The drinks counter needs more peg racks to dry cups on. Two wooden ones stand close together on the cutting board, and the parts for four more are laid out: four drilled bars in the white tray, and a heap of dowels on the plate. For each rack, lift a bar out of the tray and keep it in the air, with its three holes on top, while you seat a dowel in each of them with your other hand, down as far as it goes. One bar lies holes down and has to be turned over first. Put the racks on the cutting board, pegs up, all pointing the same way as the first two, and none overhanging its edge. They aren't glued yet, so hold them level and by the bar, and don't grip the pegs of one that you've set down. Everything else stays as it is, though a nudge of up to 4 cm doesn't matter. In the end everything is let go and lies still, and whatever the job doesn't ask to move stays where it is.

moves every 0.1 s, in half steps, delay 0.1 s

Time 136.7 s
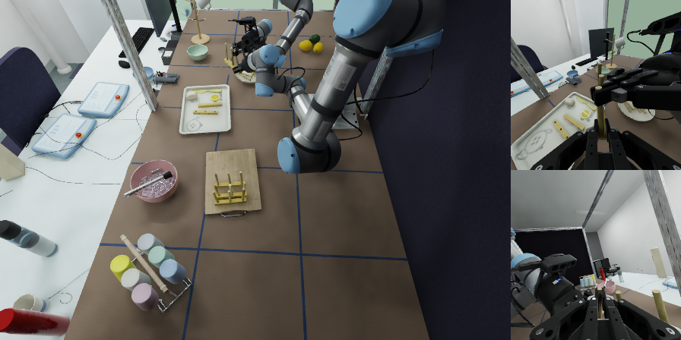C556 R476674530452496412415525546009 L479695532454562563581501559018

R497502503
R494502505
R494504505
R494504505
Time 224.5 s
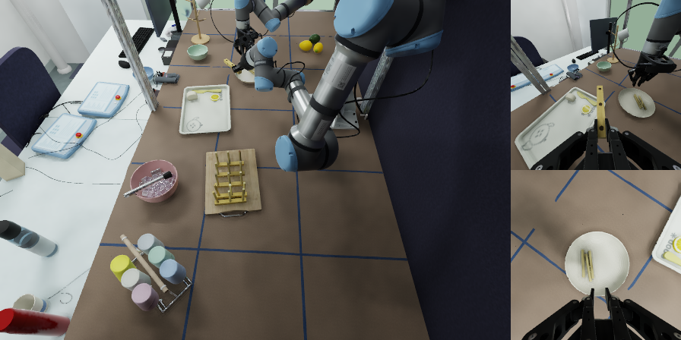C556 R485730612502600498417500445025 L478695531456569558580500560018

R502504507503496503500
R501502502
hold
hold
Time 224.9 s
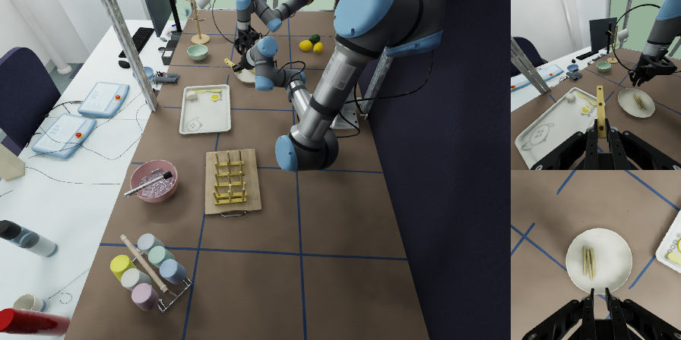C556 R485731613500600500418500443025 L479694531456569558580500560018

hold
R510506493500498500491
R520512483500496500491
R540524464500494500491 L499500498504500501490
R554534449500492500490
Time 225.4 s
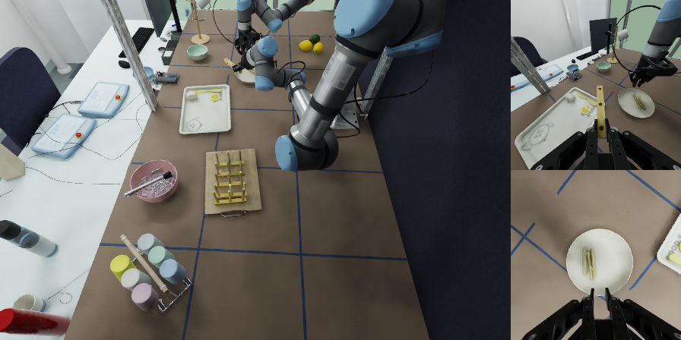C556 R486731612500600500419500442022 L479694532456568558580500560018

R577546429500490500500
R594556415500488500500 L499504496503500503490
R594560413500488500500 L499504498
R591560416500488500500
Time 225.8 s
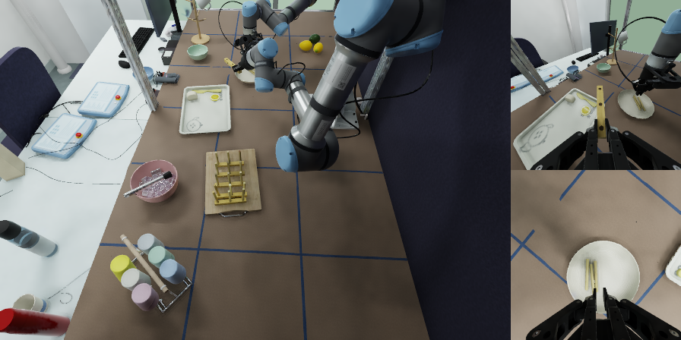C556 R495736604500600500421500439016 L479694531456567560580500560018

R571558435500490500500
R549554454500492500500
R531548474
R517546486
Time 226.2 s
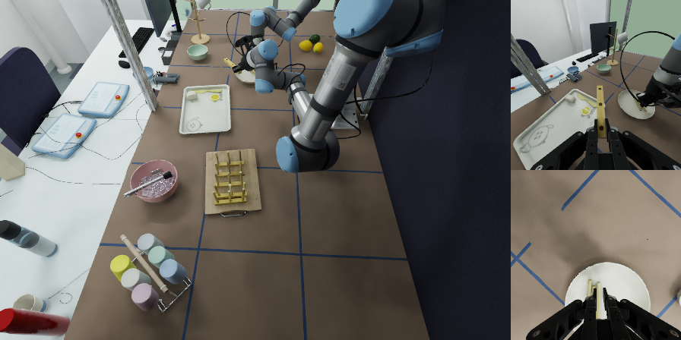C556 R504743596500600500424500435016 L478694531455566560580500560018

R508540494
R503534497
R501528498
R499524498
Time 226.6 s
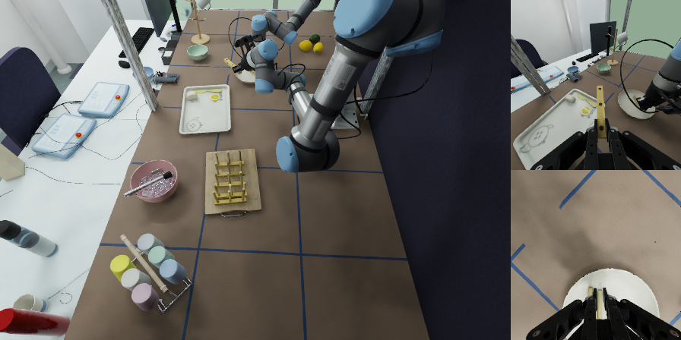C556 R505748595500600500425500434016 L479695531455566560580500560018

R498516499
R498510499
R498506499
hold
